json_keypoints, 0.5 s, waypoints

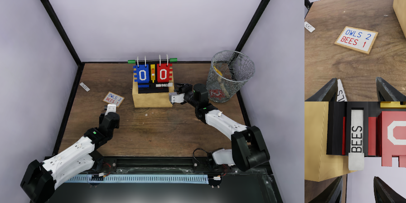R 373 -120 206, 78 55 -31, 36 3 93, 36. L 254 246 119, 83 12 -54, 2 -98 -19, 43. Camera -172 3 959, 52 1 -86, 0 -100 -1
{"right": {"points": [279.9, -185.9, 243.0, 363.1, -121.1, 179.2, 383.1, -119.5, 231.8]}, "left": {"points": [153.5, 231.6, 183.8, 254.1, 214.9, 113.1, 253.0, 277.0, 125.2]}}

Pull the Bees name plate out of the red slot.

{"right": {"points": [280.0, -186.1, 242.7, 362.4, -120.8, 178.4, 383.0, -119.4, 230.7]}, "left": {"points": [134.6, 244.6, 146.4, 227.9, 246.2, 64.5, 208.6, 307.3, 68.9]}}
